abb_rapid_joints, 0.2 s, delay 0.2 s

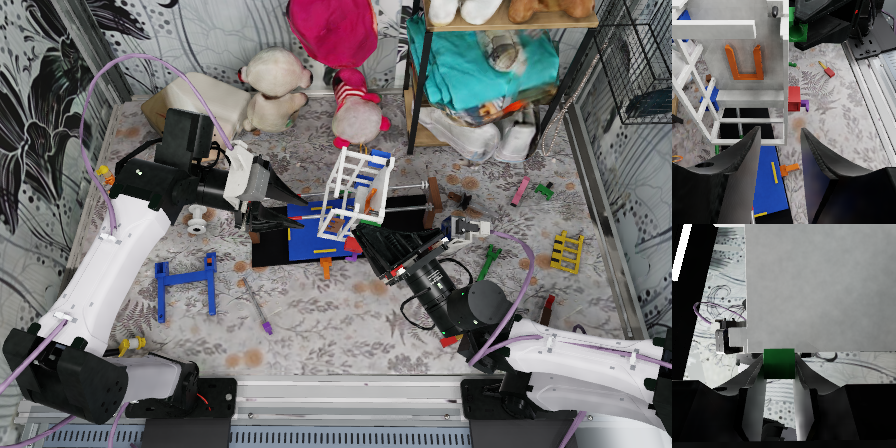R joints 62 55 19 56 26 84, 187 -30 322, 77 56 30, 22 21 -95, 20. L joints -17 76 77 -52 74 62, 222 72 317, -11 -96 -24, -96 16 -21, 32. Camera -157 -10 963, 49 3 -87, 1 -100 -3
T_ROB_R: MoveAbsJ [62.4,55.0,18.6,56.2,25.9,84.0], vmax, fine, tool0;
T_ROB_R: g_MoveTo 20.0;
T_ROB_L: MoveAbsJ [-17.4,76.2,77.0,-52.4,74.2,62.3], vmax, fine, tool0;
T_ROB_L: g_MoveTo 32.4;

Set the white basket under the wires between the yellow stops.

T_ROB_R: MoveAbsJ [62.6,55.1,18.4,56.2,25.9,84.0], vmax, fine, tool0;
T_ROB_R: g_MoveTo 0.0;
T_ROB_L: MoveAbsJ [-24.2,74.5,70.4,-33.0,68.9,46.5], vmax, fine, tool0;
T_ROB_L: g_MoveTo 21.7;
